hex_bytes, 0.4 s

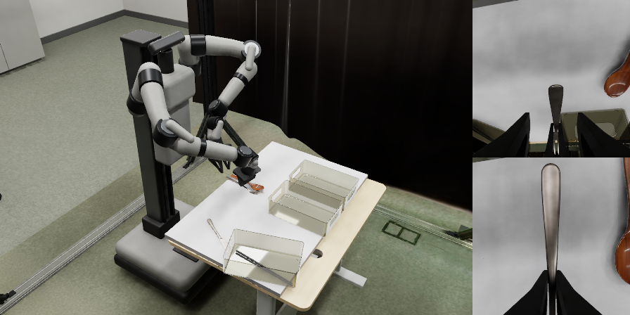R 22 1148 1492, -24 94 25, 69 -2 72, 7. L -48 1119 1554, 30 91 -30, 70 0 71, 36. Camera 1239, 0 56 83, 100 0 0

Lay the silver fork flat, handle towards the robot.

7F17F081F7EA808806FFF7FC8057FF8008008009C1
